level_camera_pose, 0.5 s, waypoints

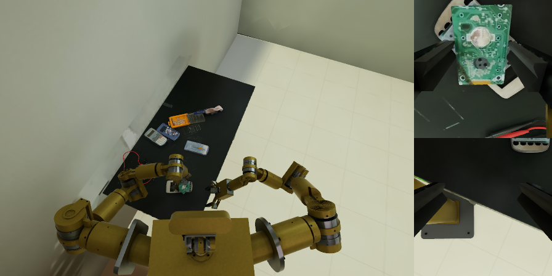R 15 1269 359, -51 86 0, -1 0 100, 81. L -132 1292 441, -1 100 1, -71 0 -70, 61. Camera 1324, 1 86 51, 100 -1 0
R504817340449586500499500600081 L467823360499600501429500430061

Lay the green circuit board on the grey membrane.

R504817340450587500499500600082 L466827360499600501429500430057
